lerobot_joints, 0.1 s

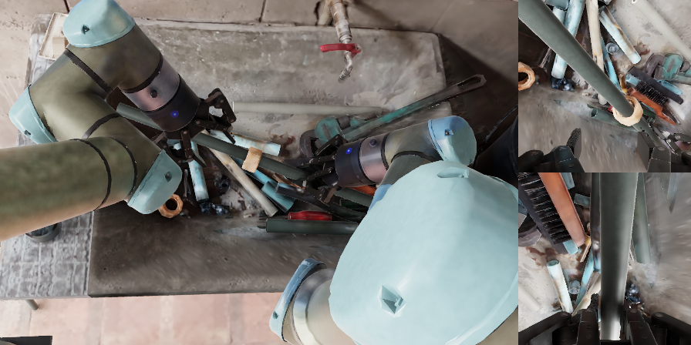R joints 56 -96 153 -139 -59 -105, 346 -207 160, 18 49 -85, -94 34 0, 23. L joints 47 -79 128 -156 -119 106, 366 -41 232, -15 -53 -84, 49 -77 40, 61. Camera 6 -3 989, 38 -13 -91, -5 -99 12
{"right_j1.pos": 56.1, "right_j2.pos": -95.8, "right_j3.pos": 152.8, "right_j4.pos": -139.3, "right_j5.pos": -59.5, "right_j6.pos": -105.4, "right_grip.pos": 26, "left_j1.pos": 46.5, "left_j2.pos": -78.7, "left_j3.pos": 127.6, "left_j4.pos": -155.7, "left_j5.pos": -119.2, "left_j6.pos": 105.6, "left_grip.pos": 70}

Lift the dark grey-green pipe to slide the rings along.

{"right_j1.pos": 56.1, "right_j2.pos": -95.8, "right_j3.pos": 152.8, "right_j4.pos": -139.3, "right_j5.pos": -59.5, "right_j6.pos": -105.4, "right_grip.pos": 0, "left_j1.pos": 45.4, "left_j2.pos": -83.6, "left_j3.pos": 132.2, "left_j4.pos": -156.3, "left_j5.pos": -115.3, "left_j6.pos": 128.1, "left_grip.pos": 70}
